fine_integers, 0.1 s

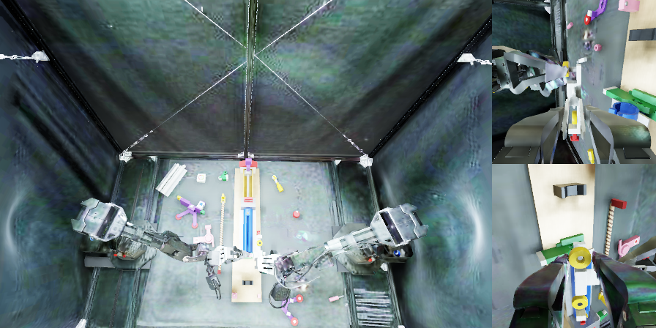R -87 -65 149, -1 45 -90, -1 90 45, 22. L -54 0 155, 1 -91 -42, 1 42 -91, 21. Camera -208 17 1216, 45 -1 -89, 2 -100 2
-8745,-6511,14875,223,-30559,-7184,2237,-5357,48,15459,11,26390,-16891,2142

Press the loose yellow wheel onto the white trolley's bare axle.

-8532,-6388,14828,107,-30564,-7160,0,-5150,5,15466,-83,26368,-16894,0
